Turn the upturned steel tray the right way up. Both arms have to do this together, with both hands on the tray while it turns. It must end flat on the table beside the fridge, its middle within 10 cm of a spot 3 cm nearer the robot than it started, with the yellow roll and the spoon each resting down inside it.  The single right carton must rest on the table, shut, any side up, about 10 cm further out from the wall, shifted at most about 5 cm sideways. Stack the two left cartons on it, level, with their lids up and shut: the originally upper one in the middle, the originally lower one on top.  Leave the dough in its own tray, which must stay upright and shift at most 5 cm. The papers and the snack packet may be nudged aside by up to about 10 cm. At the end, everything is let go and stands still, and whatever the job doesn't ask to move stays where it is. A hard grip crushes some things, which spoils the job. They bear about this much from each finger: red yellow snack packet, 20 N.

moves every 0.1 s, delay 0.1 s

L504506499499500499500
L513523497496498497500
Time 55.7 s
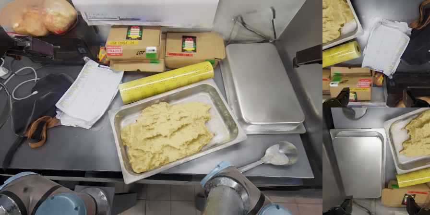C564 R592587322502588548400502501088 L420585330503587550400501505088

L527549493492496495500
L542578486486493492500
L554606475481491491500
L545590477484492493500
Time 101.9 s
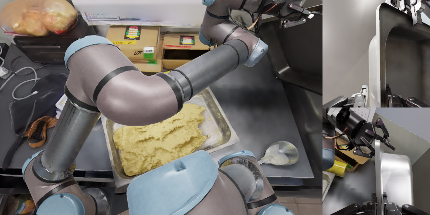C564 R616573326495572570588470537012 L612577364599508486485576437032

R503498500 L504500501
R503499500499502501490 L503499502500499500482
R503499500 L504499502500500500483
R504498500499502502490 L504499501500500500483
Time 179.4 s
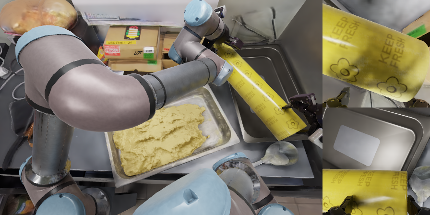C564 R610642306485594530541533415088 L576641396563571532436523574087

R500501504502506500500 L526503501499507499500
R500501505502506500500 L526503501499507499500
R499501505502505500500 L525503501499507499500
R499501506502506500500 L525503502500507500500
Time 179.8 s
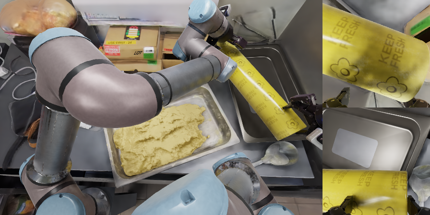C564 R610643307487594530537533413088 L581642398565571529440524576087

R499501507501506500500 L525504502500508500500
R499501507501506500500 L524504502499507500500
R498502508501506500500 L524505502499508500500
R498502508501506500500 L525505502499508500500
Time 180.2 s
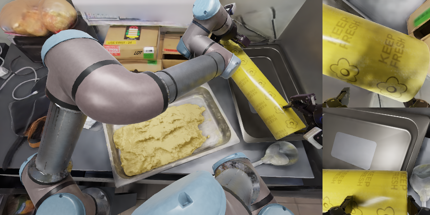C564 R610644307489594531532533411088 L585642400566571526444523579087

R498502508501505500500 L524505502499507499500
R497502509501505500500 L524505503499507499500
R497503510501506500500 L524505504499507499500
R497503510501505500500 L523505503499507500500
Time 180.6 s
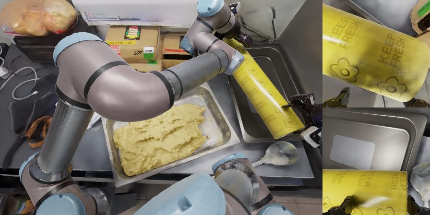C564 R610645308490594532528533410088 L590643402567571522448523582087

R497503510501506500500 L523506503499508500500
R496503511501506500500 L524506504499508500500
R496503511501506500500 L523506503499508500500
R496503512502506500500 L523506504499508500500
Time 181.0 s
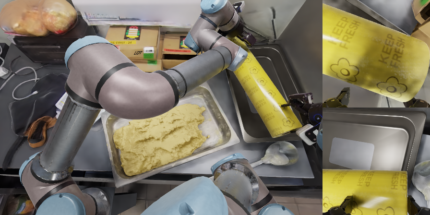C564 R610646309492594532523533408088 L595644404568571519452523585087

R496503512502506500500 L523507504499508500500
R496503512502506500500 L522506503499507499500
R496503512501506500500 L523507503499507499500
R496504512501506500500 L523507503499508499500
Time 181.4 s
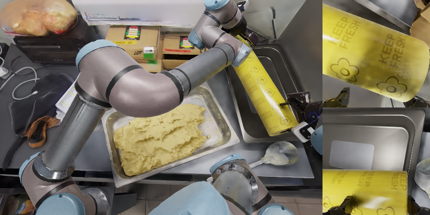C564 R609647311493594533518533407088 L599645407569571515457523587087

R497504512501506500500 L522507502499507500500
R497505513501506499500 L522508503499508500500
R497506513501506499500 L523509503499508500500
R497505513501505499500 L521509502499507500500
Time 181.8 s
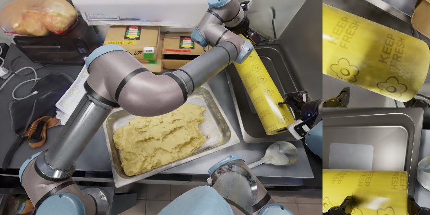C564 R609649313495594533513533407088 L604647409570571511462523589087

R497507513501505499500 L521511502499507500500
R497509513501505500500 L521513501499507500500
R497509512502505500500 L520513501499506500500
R497511511502505500500 L518516500499506499500
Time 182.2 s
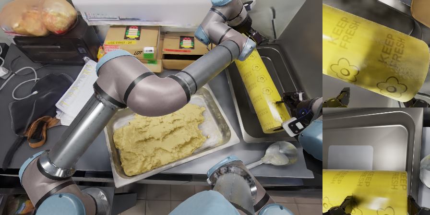C564 R608651314497594533509533406088 L607649410570571508466523591087

R497513511502504500500 L517518499499506499500
R497513510501503499500 L515518498499505499500
R498515509 L513520497499504500500
R498516508501502499500 L511521496499503500500
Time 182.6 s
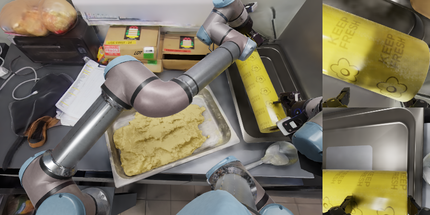C564 R608655316498594533505533406088 L611653412570571505470523592087

R499516507 L509521495
R499516506 L507521494
R500515505 L506520494
R500514505 L506519493
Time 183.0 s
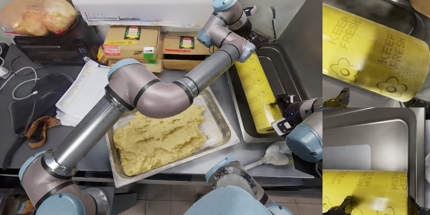C564 R608660317499594533503533406088 L612657413570571505471523593087

R500513504 L506518493
R500512504 L505518493
R500511504 L505516493
R500510504 L505515493
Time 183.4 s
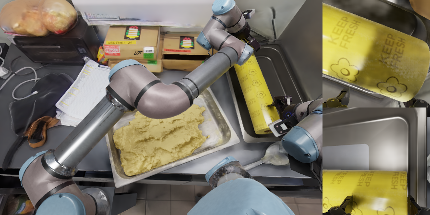C564 R608663317499594533503533406088 L612661413570571505471523593087

R499508504 L505514493
R499507504 L505513493
R499506504 L505512493
R500505504 L505511492
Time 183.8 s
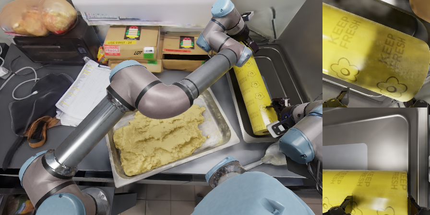C564 R608666317499594533503533406088 L612664413570571505471523593087

R500504504 L505510492
R500503504 L505510492
R500503504 L505510492
R500502504 L505509493
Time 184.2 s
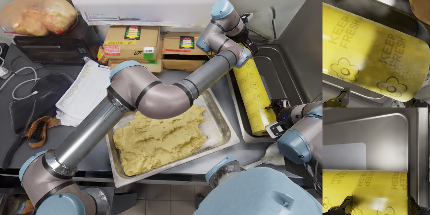C564 R607668317499594533503533406088 L612665413570571505471523593087

R500502504 L505509493
R500501504 L505508493
R500501504 L505508493
R500501504 L505507493
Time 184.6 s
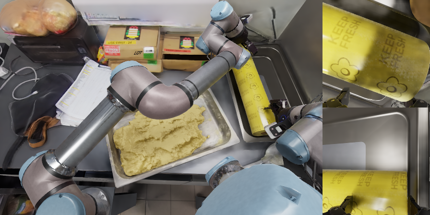C564 R607669317499595533503533406088 L612667413570571505471523593087

R500501504 L505507493
R500501504 L504508493
R500501504 L504508493
R500501504 L504508493
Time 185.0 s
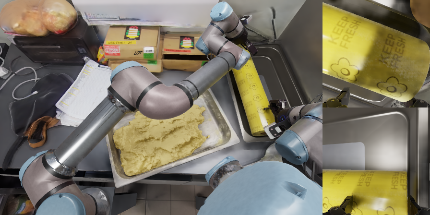C564 R607670317499594533503533406088 L612668413570571505471523593087

R500501504 L504508493
R500501504 L505508493
R500500504 L505507493
R501499504 L505506493
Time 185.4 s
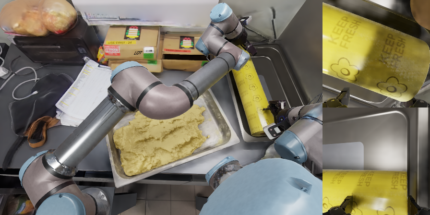C564 R607671317499595533503533406088 L612669413570571505471523593087

R500498504 L505505493
R501498504 L504504493
R501497504 L504503493
R501497504 L505503493
R500497504 L505502493
R500497504 L505502493
R500497504 L505502493
R500497504 L505502493
R500497504 L505502493
R500497504 L505502493
R500497504 L505502493
R500497504 L505502493
R500496502 L504500497
R501496500 L504498501
R501494498 L503492501
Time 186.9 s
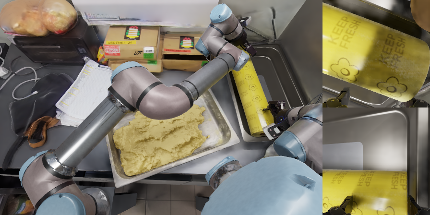C564 R607672317499594533503533406088 L612670413570571504471523593087

R500494495 L500487501
R500495495 L499488501
R500494495 L497486500
R499493495 L495482500
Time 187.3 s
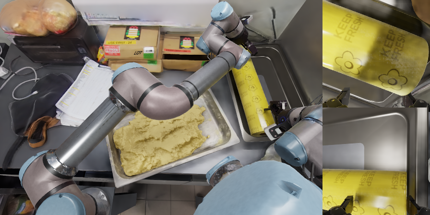C564 R608670316499594534504534406087 L613668413570571503472524593086

R499491495 L494478500
R500489495 L493478499
R500488496 L492478499499499499500
R500487496 L492477498
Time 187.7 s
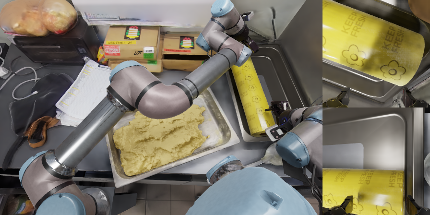C564 R608669315499594534504534406087 L612664413571571503472524593086

R500490497 L494482499
R500490496 L492482498499498499500
R500490496 L490483498499496498500
R500489495 L486484497498493497500
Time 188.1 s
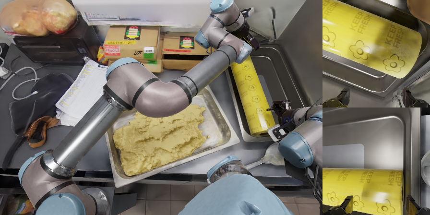C564 R608666314499594534504534406087 L610658412571570503471525593086

R500489494 L483485497497491496500
R500491495 L485489498497492497500
R499492494499499500500 L483493497496490496500
R499492493 L481495496495489495500
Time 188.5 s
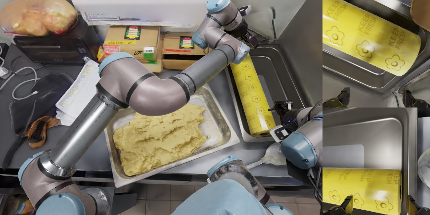C564 R608663313499594534504534406087 L607655411573568506466527590086

R499494494 L485497497496491496500
R499495493498498500495 L483498497496489495495
R499495491498498499495 L481499496496488495495
R499496493498498499495 L485499497496490496495
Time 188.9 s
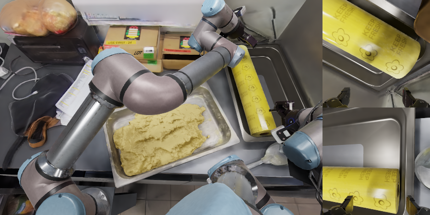C564 R607662311498594533504533406087 L603654411575566510460532586086

R499497491498498499490 L483499497496489495490
R498498490497498499500 L481499496495488494500
R499498492 L484499497496490495500
R498499491497498500495 L482499497496489495500
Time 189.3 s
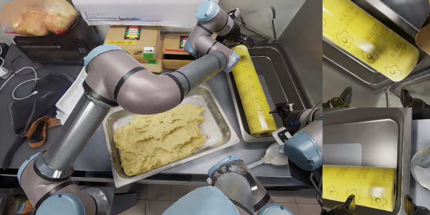C564 R607661309498595531506531405080 L599654410576563515454537581079

R498499490497498500500 L481499496496488495500
R498500492 L485500497496490496500
R498500491497498499500 L483500497496489495500
R498501490497498499500 L481500496495488494500
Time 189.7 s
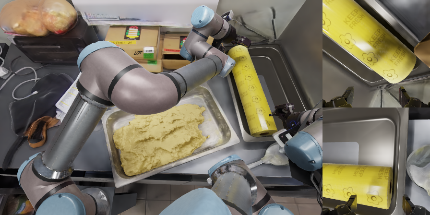C564 R606661307498596529508529405077 L595653409577560520448541575076

R499500492498498499500 L485500497496490495500
R498501491497498499495 L482499497496489495500
R498501490497498499495 L481499497496488495500
R498501491498498499495 L484499497496490496500
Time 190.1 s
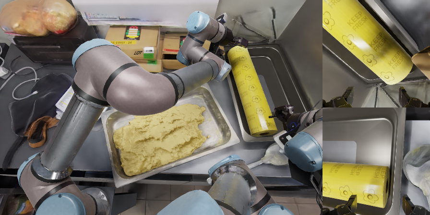C564 R606661305498596527509527404077 L592653408578558524445546570076

R498501490497498500490 L483499497496489495495
R497501489497498500500 L482499496495488494495
R498501491497498500500 L485500496496490495495
R498501491497498499494 L484500496496489495490
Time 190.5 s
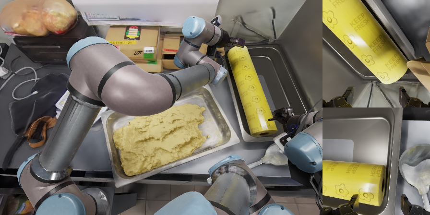C564 R606661303498597525511525404070 L587653407578556530440551562074

R498501490497498499500 L482500495496488495500
R498501492 L485500496496490496500
R498501491497498499500 L484499496496489495500
R497501490497498500500 L482499495495488494500
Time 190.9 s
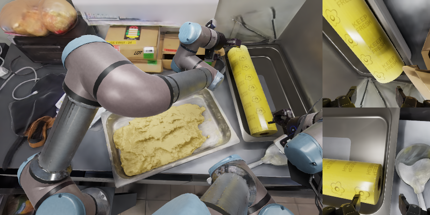C564 R605661301498597523513523403066 L583653407577554535437555554067

R497501491498498500500 L486499496496491495500
R497501490497498500494 L484500495496489495500
R497501490497498499494 L482500495496488495500
R498501491497498499494 L485500496496490496500
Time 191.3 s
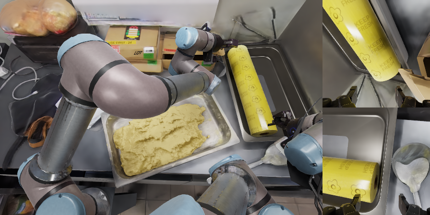C564 R605662299498598520514521403066 L580653406576551540435560547066

R498502490497498499490 L483500496496489495500
R497502490497498500500 L482499496495488494500
R498502492498498500500 L485500496496491495500
R498501490497498500494 L484499496496489495495
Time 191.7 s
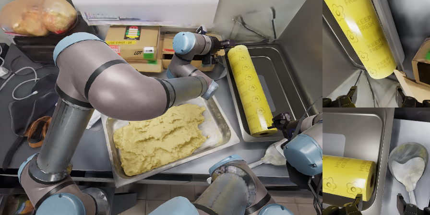C564 R604662297498598518516518403059 L576653405574550545433564538066

R497501489497498500500 L482500495496488495495
R498501491497498499500 L486500496496490496495
R497501490497498499500 L483500495496489495490
R497502490497498499500 L482500495495488494500
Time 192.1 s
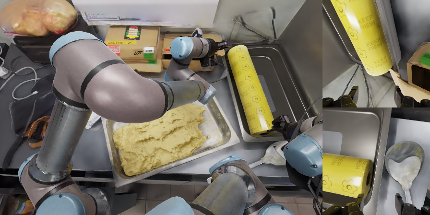C564 R604662295498599516518516403055 L572653404571549550433568530062

R497502492498498500500 L485500496496491495500
R497502491497498500495 L483499496496489495500
R497502490497498500495 L482499495496488495500
R498501491497498500495 L485499496496490496500
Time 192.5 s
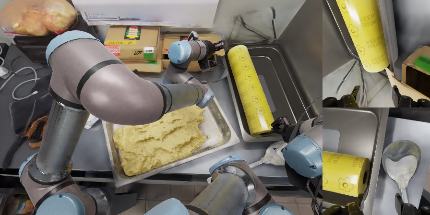C564 R603662293498599514519514403055 L568653403569547554434571523056

R498501490497498499490 L483500496496489495500
R498501489497498499500 L482500495495488494500
R498501491498498499500 L485500496496491495500
R498502490497498499494 L483500495496489495500
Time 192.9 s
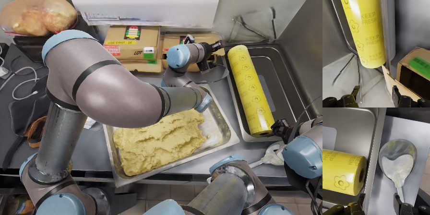C564 R603662290498599511521512403048 L564652402566547560435575513056

R497502490497498500500 L482500495496488494500
R498502492497498500500 L485500496497490496500
R497502491497498500500 L483500496496489495495
R497501490497498500500 L482500495495488495495
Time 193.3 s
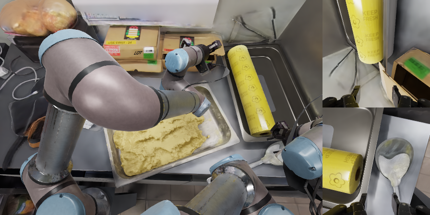C564 R602663288499600510523510403044 L560652401562546563437578506056

R498501491498498499500 L485500496496491496495
R497501490497498499494 L483500496496489495490
R497502489497498499494 L482500496495488494500
R498501491497498500494 L485500496496490495500
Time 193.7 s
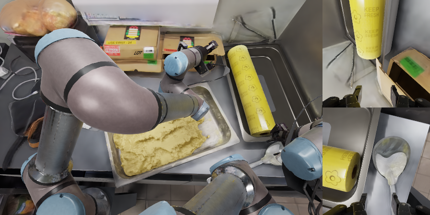C564 R602663286499600507524507403044 L556652400558546568440580497051

R498502490497498500490 L483500496496488494500
R498502490497498500500 L481501496495487494500
R498502492498498499500 L485501497496490495500
R498502491497498499495 L483501497495488495500
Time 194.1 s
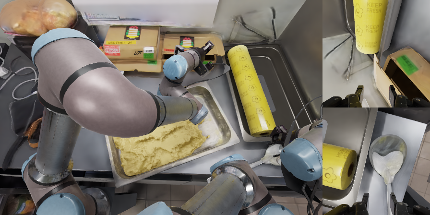C564 R601663284499600505526505404036 L552652400553546571445583488046

R497503490497498499500 L481502497495487494500
R498503491 L485501498496489495500
R497504491 L483503498495487494500
R498505491498498500500 L482503499495486493500
